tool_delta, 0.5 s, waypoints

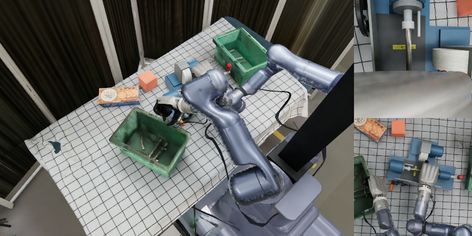R 106 934 780, -24 96 12, -47 -22 86, 29, tips -13 94 119, -28 118 143, -27 72 89, -41 85 76, -54 84 63. L -40 901 539, -16 91 -40, -49 28 83, 26, tips 1 99 113, 18 123 136, 22 85 85, 38 88 75, 62 88 84. Camera 1081, 0 85 53, 100 0 0

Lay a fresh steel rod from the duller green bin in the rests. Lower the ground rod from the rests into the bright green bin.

R515493536498502499497t500499501 L534498527511469471497t500500501m500500500l500500500
